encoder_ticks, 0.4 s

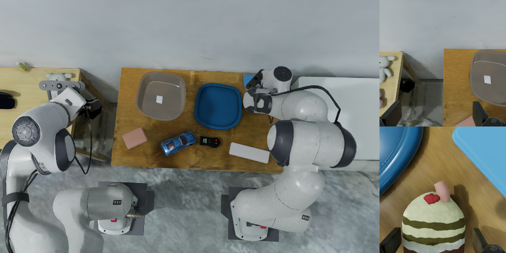R joints -10 21 4 -137 -5 158 -52, 487 -351 18, -1 0 -100, 76 -65 -1, 88. L joints 5 -64 7 -161 1 126 8, 352 362 406, 50 -2 -87, 0 -100 2, 88. Camera 69 -19 1358, 21 0 -98, 4 -100 0
1938,2290,2088,484,1992,3843,1457,88,2106,1317,2124,211,2057,3481,2143,88

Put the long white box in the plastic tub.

1937,2282,2089,478,1992,3842,1459,88,2106,1317,2124,211,2057,3481,2143,88
